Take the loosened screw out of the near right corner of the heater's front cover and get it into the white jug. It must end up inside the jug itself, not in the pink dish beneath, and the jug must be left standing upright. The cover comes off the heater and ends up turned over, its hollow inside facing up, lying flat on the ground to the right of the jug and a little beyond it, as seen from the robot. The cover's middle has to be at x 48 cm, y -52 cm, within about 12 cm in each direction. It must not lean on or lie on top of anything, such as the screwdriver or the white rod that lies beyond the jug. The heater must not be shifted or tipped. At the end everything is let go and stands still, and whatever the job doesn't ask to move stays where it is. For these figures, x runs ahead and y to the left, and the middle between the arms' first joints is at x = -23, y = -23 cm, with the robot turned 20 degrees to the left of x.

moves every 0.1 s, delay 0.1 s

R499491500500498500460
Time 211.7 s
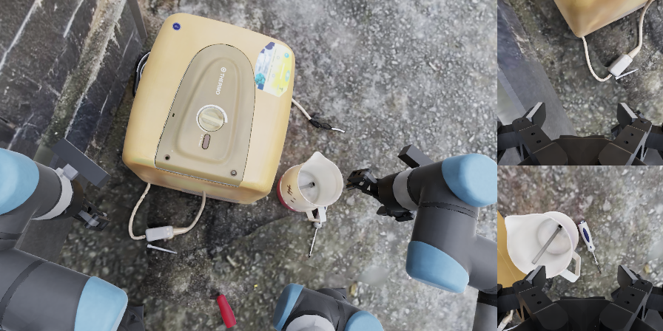C575 R594663267500600500578500437085 L441663263499600500579501438085

R497483500500497500460
R491471501500495500460
R486466502500494500460
R479461503499493500466
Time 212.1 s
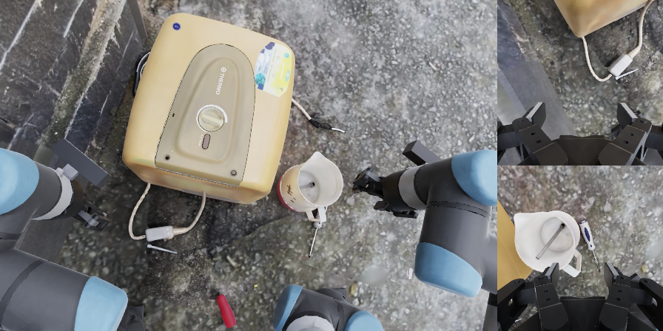C575 R592656268501600501580500441049 L441663263499600500579501438085

R476462503499493500477
R475467503499494500491
R477473502500495500500
R486486501499497500500
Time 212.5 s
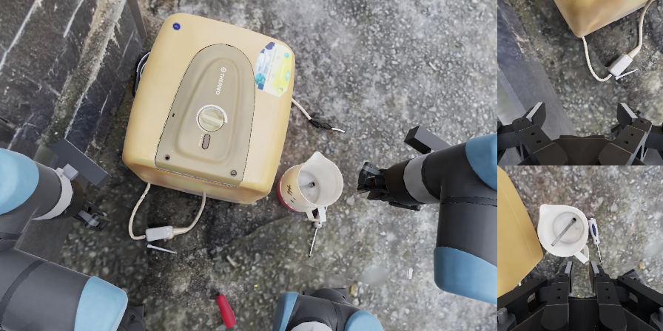C575 R584642269501600501585500447020 L441663263499600500579501438085

R494495500
hold
hold
hold
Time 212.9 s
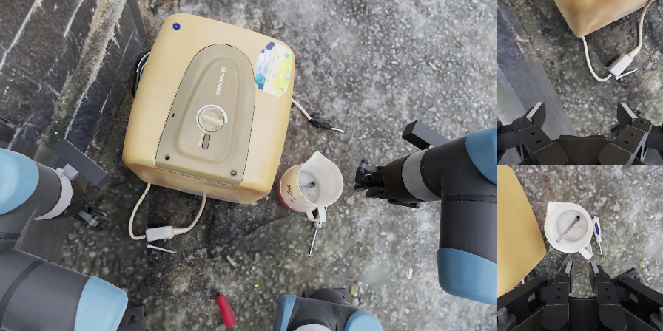C575 R581639269501600500586500449020 L441663263499600500579501438085

hold
R495501502500499500500
R480499510500496501500
R457498521500492501500
R432498528500488500500
R412501528500486500500
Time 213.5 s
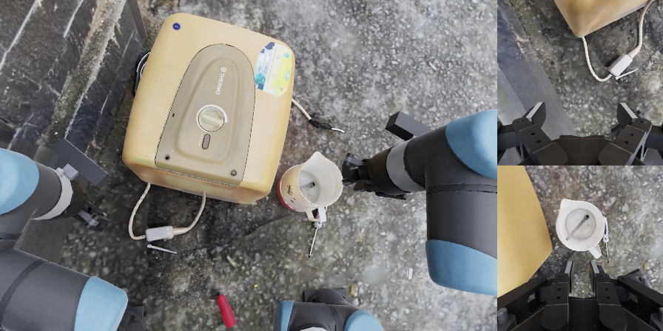C575 R571639274500600500589500455020 L441663263499600500579501438085

R398504521500485500500
R392507511500485500500
R395509500500487500500
R413510494500489500500
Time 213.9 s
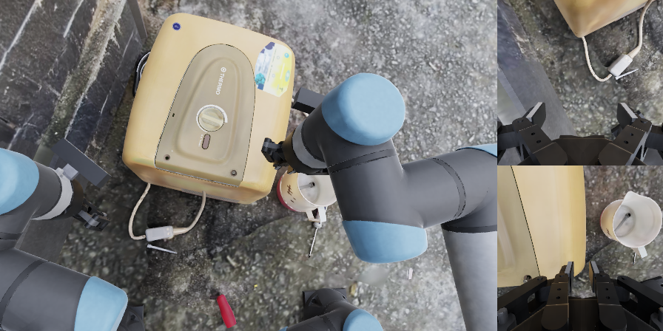C575 R535641280500600500596500472020 L441663263499600500579501438085

R443507493500493500500
R474504496500497500500
R494500499
hold
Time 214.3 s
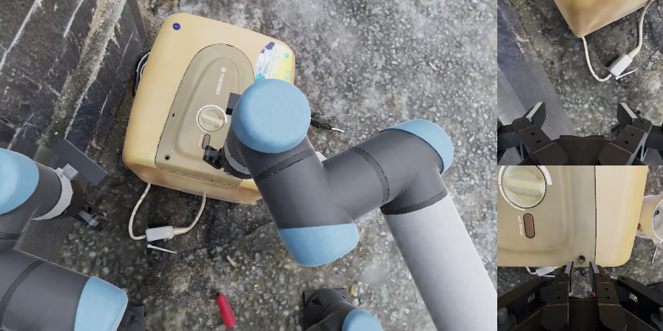C575 R516643278500600500598500480020 L441663263499600500579501438085

hold
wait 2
R500504501
R500507501
R500510501
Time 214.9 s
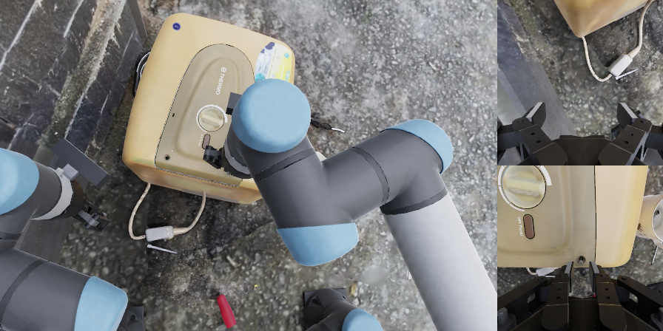C575 R516643278500600500598500480020 L441663263499600500579501438085

R500511501
R500510500
R500509500
R500507500
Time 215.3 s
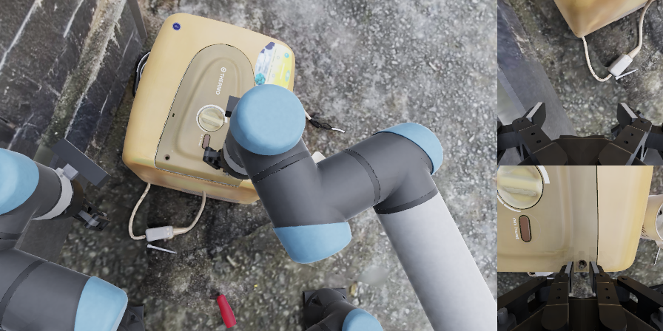C575 R516647279500600500598500480020 L441663263499600500579501438085

R500506500
R500505500
R500504499
R500503499500500500480
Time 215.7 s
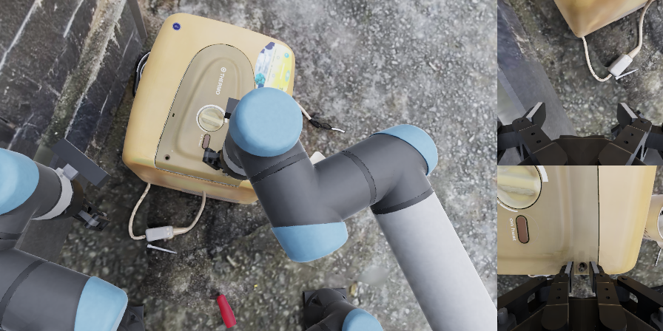C575 R516649279500600500598500480020 L441663263499600500579501438085

R500502499500500500480
R500501500500500500481
R500500499500500500494
R500500499500500500494
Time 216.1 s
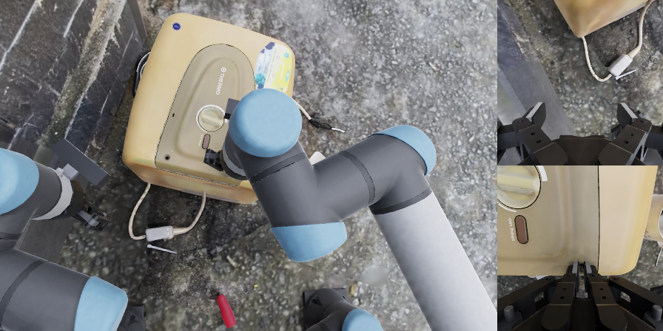C575 R516649279500600500598500480006 L441663263499600500579501438085

R500500500500500500494
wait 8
R500496500
R500493500
R500486500
R500482500
R506477500
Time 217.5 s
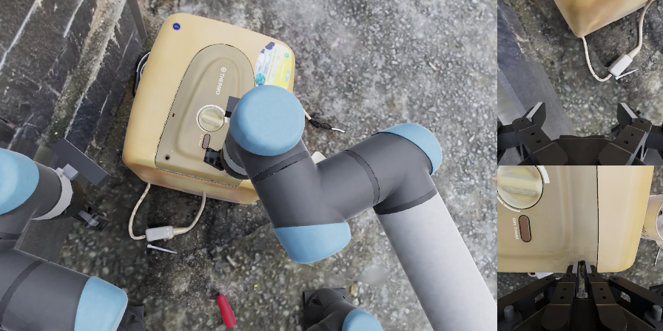C575 R515645279500600500598500480006 L441663263499600500579501438085

R513476500
R511484500
R505492500
hold
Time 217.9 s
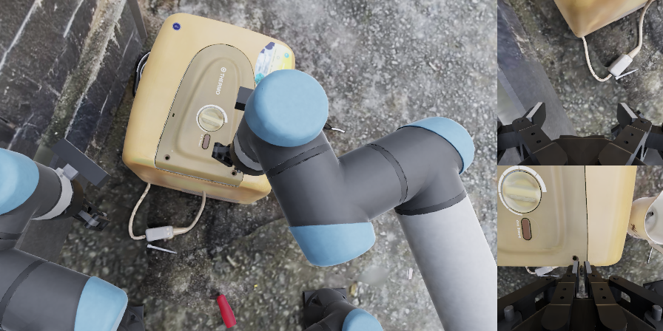C575 R519639279500600500598500480006 L441663263499600500579501438085

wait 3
R505500500501502501494
R518502502503510502494
R536505504505520504494
R553510505508530505494
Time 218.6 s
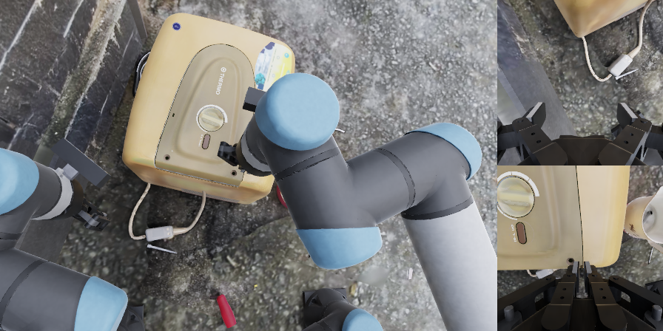C575 R522639280499600502596502473006 L441663263499600500579501438085

R565515502510538507494
R571520497512543508494
R573525492513546509494
R571530488513546509494
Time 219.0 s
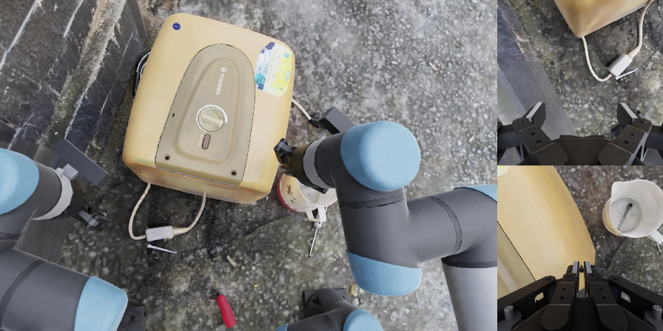C575 R546645280495598517572515433006 L441663263499600500579501438085

R565533485513545509494
R556533484512541509494
R545531485511535507494
R534525487509527506494
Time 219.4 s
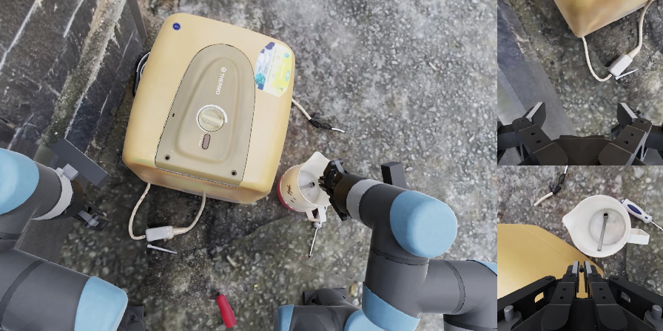C575 R571658274499593536519536409006 L441663263499600500579501438085

R520517491506517503494
R509507496502507502494
R502503499
hold
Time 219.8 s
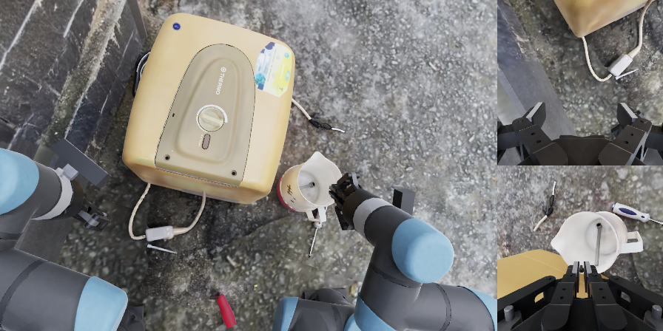C575 R576662272502591541505540409006 L441663263499600500579501438085

hold
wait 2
R500503503
R502512511
R503525521500499500494
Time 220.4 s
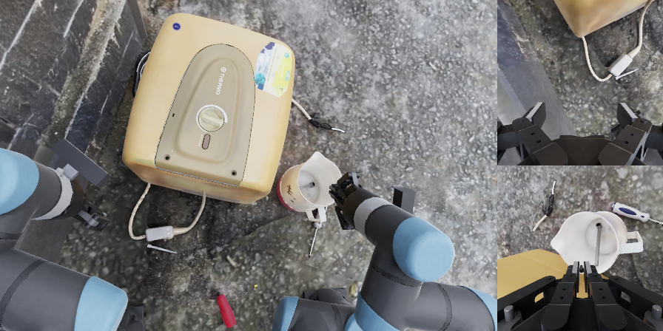C575 R576663273502591541505540409006 L441663263499600500579501438085

R505540529
R505551532500498500494
R505559532500497500494
R504564527500497500494
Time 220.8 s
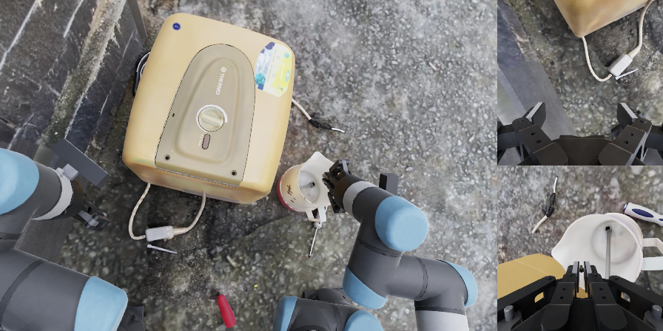C575 R578677283501591541506541409006 L441663263499600500579501438085

R504566521499497500494
R503563514
R501557508499497500494
R500548502
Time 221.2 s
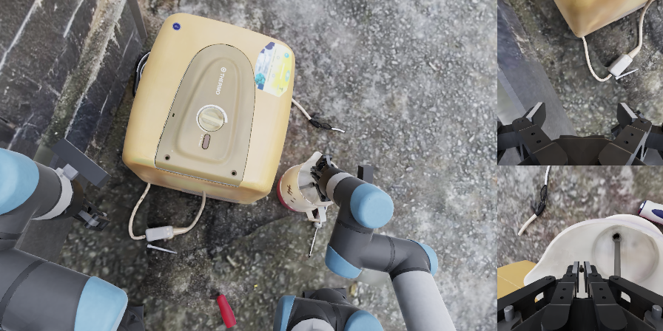C575 R579700290500591541509541409006 L441663263499600500579501438085

R499537499
R499523498500499500494
R499510499
R500503499
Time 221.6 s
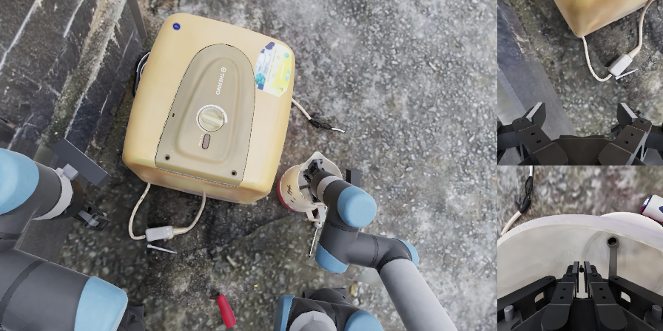C575 R579712290499591541511541409006 L441663263499600500579501438085

hold
hold
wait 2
R500500500500500500514
R500500500500500500507
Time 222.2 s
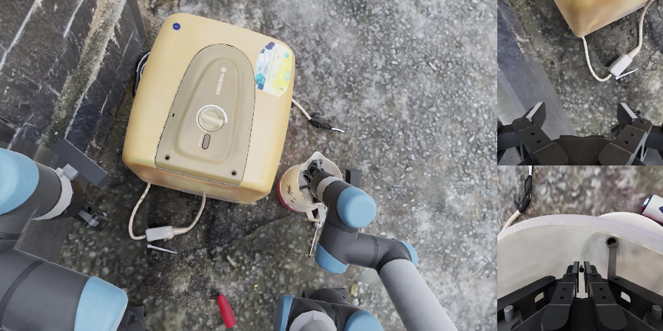C575 R579713290499591541511541409006 L441663263499600500579501438085

R500500500500500500507
hold
R500495500
R500489500
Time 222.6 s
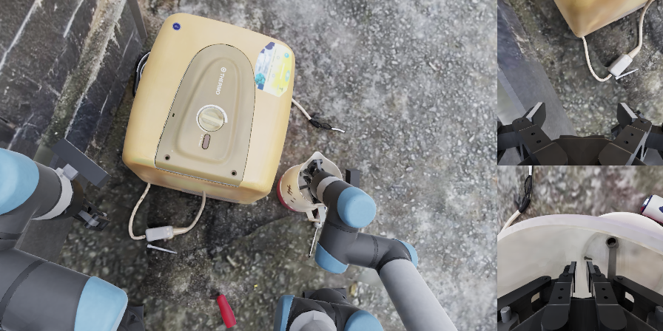C575 R579712290499591541511540409013 L441663263499600500579501438085

R500477500
R500468500
R500454501
R500447501
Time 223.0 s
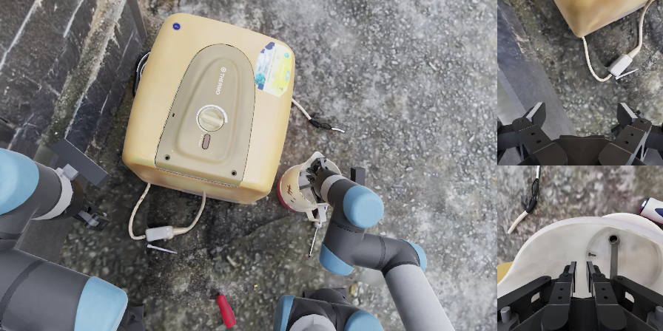C575 R579704290499592540511540409013 L441663263499600500579501438085

R500439501
R500438501
R499437499504502502500
R499438496507503504500
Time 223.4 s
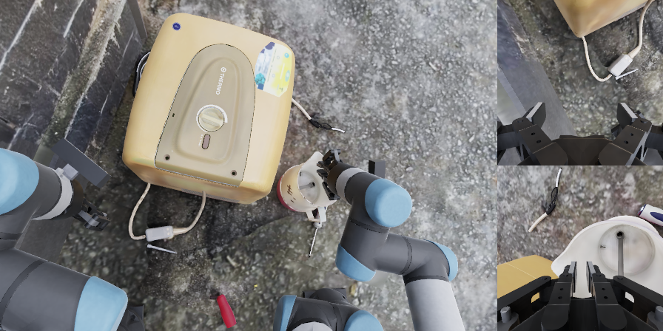C575 R579683290499591541511541409013 L441663263499600500579501438085

R498440490513506506500
R497441487517508508500
R495444481519510509529
R494446477519509510529
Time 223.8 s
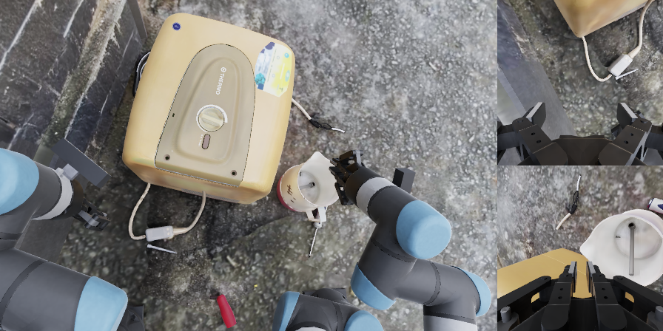C575 R578659286495581558498558418014 L441663263499600500579501438085

R494453472512506506528
R494458470505503503516
R494467474
R495472478
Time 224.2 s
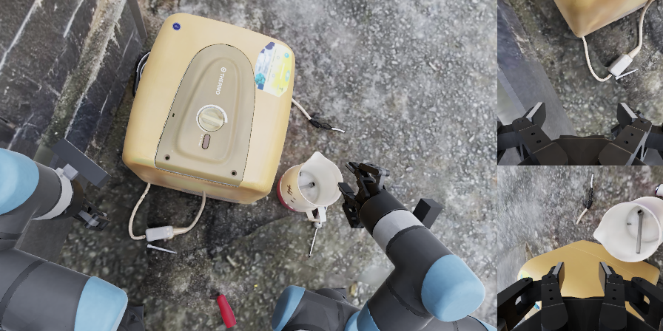C575 R576644276494575566490565425042 L441663263499600500579501438085

R497485487
R499492494
hold
hold
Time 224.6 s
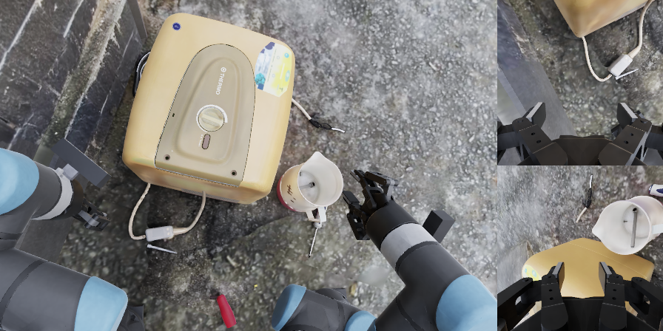C575 R575640273494575566490565425042 L441663263499600500579501438085

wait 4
R499499500
R496499502
R491499505498500500500
R485499509497500500500
R478499512496500500500
R471499515496501500500
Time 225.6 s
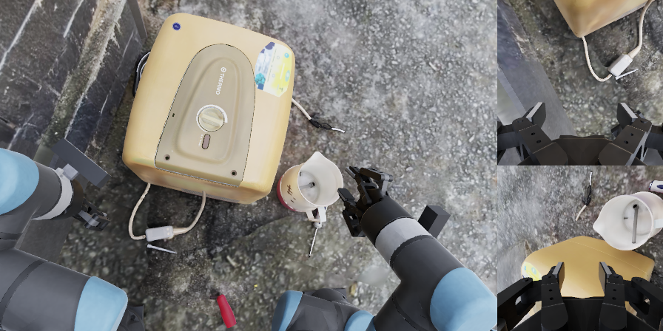C575 R570639275494577564490563423042 L441663263499600500579501438085

R463500518496501500500
R454501519498502499500
R445502518
R436503515501502499500
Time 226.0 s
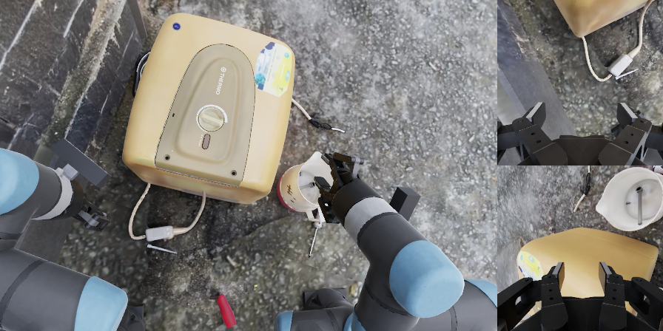C575 R557639281495579562489561421042 L441663263499600500579501438085

R429504512502501500500
R422505506504501500500
R419506499505501500500
R419508491506501501500
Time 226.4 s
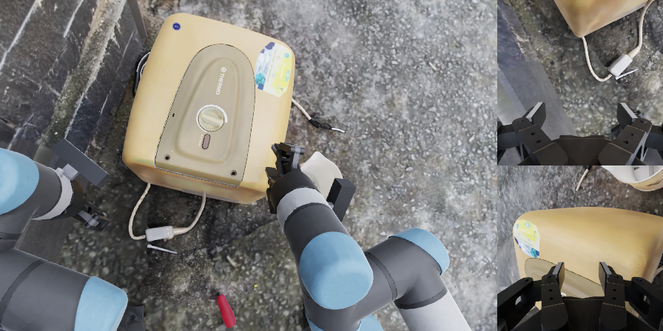C575 R527641284497576565488564424042 L441663263499600500579501438085

R423508485506500502500
R431508481506500503500
R442507481505500503500
R456506483504500502500
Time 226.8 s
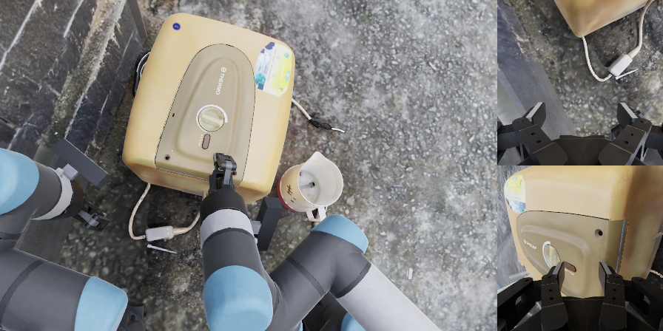C575 R504643279495571570487569429042 L441663263499600500579501438085

R473504489
R488502495
R497502499
hold
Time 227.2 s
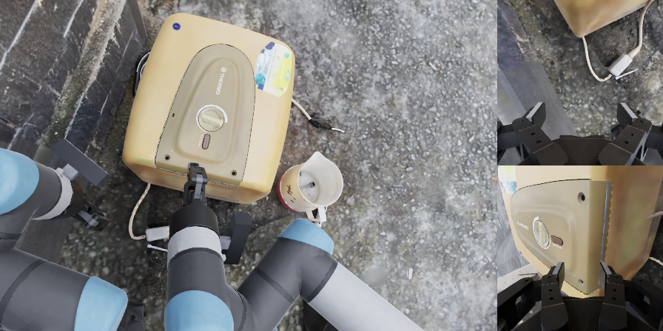C575 R494644275494569572486571431042 L441663263499600500579501438085

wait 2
R499504499507500499500
R499507497514501497500
R499510496520500496500
R500512496520500495500
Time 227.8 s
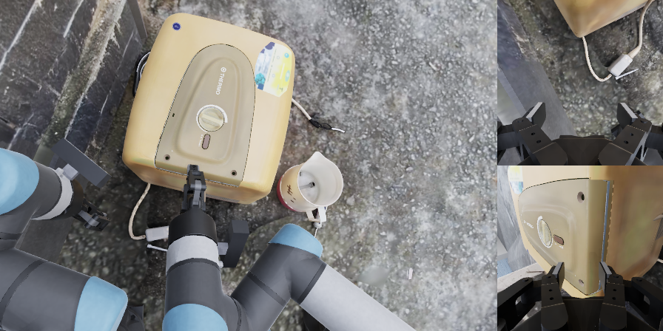C575 R494645275495561579487578439042 L441663263499600500579501438085

R500514497521500495500
R500514498521500495500
R500513500520500495500
R501512502518500495500
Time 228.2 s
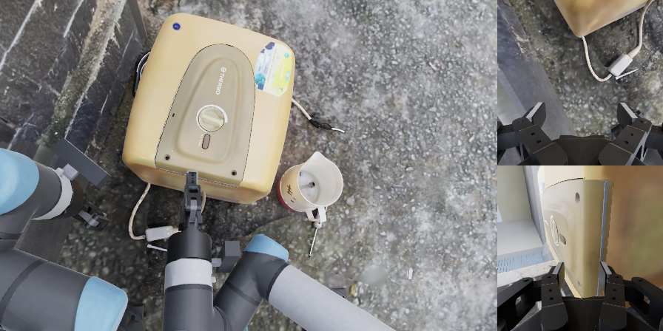C575 R494649274498538593491592462042 L441663263499600500579501438085

R501511504514500496500
R501510506510500497500
R501506507505500498500
R502504508
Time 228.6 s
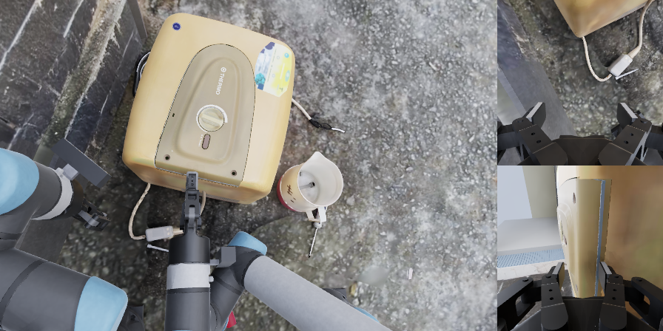C575 R494652275499521598495598479042 L441663263499600500579501438085

R502502507
R502502507
R501501505
R501500504
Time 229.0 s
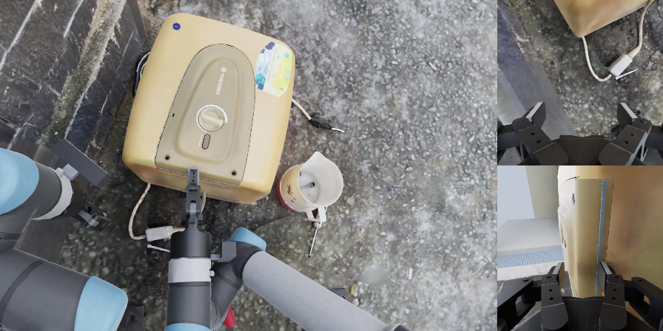C575 R495653278500520598496598480042 L441663263499600500579501438085

R500497503
R500496503
R501492504
R501489505
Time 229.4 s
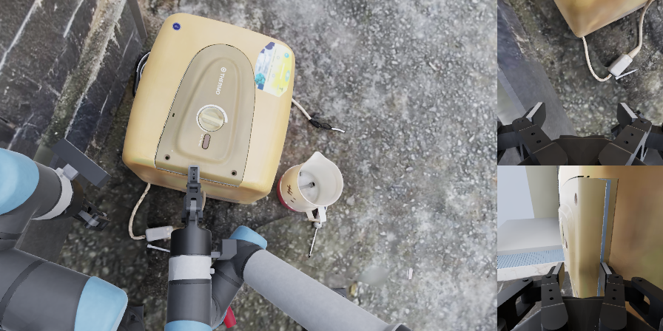C575 R495652279500521598496598479042 L441663263499600500579501438085

R502482507
R502478509502500500500
R503472510505500500500
R503468511508500499500
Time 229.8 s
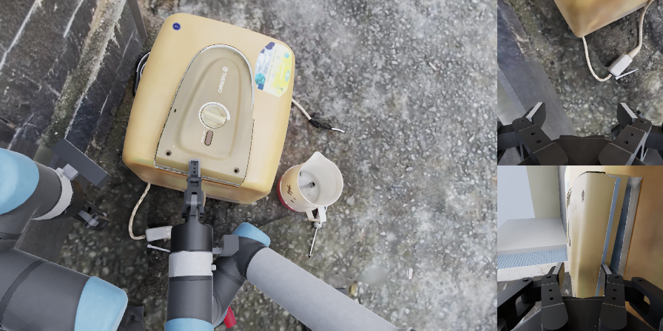C575 R495647281500519598496598481042 L441663263499600500579501438085

R504461512508500499494
R504459513508500498494
R504456515508500498489
R504456517508500498494
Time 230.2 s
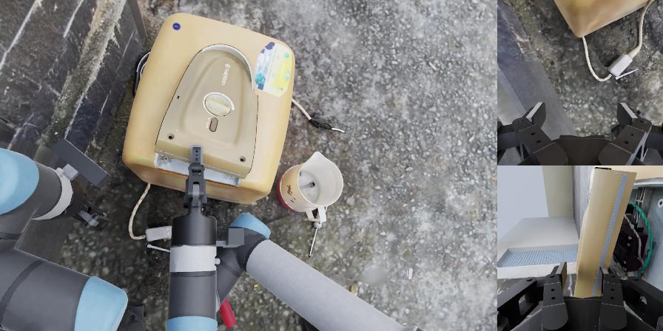C575 R497631286500508600499600492036 L441663263499600500579501438085

R505459519507500499491
R505464520506500499500
R505474516505500499495
R504481512504500500500
